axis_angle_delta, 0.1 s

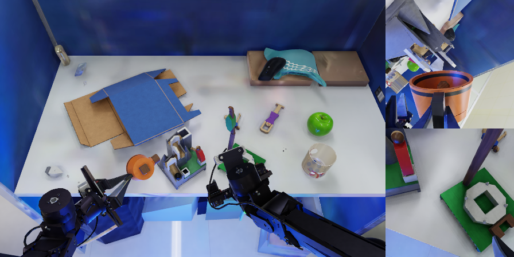R 348 -120 113, 73 15 -67, 31 -94 13, 87. L 337 152 149, 72 -65 -24, 61 42 67, 9. Camera -6 3 854, 57 -3 -82, -6 -100 0

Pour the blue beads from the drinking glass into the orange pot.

right position: 0.5 -3.4 -0.4; rotation: 0.14 -0.55 -0.83 7.1; gripper: 8.8
left position: 0.2 -1.0 2.0; rotation: 0.50 -0.80 -0.33 8.8; gripper: 0.0
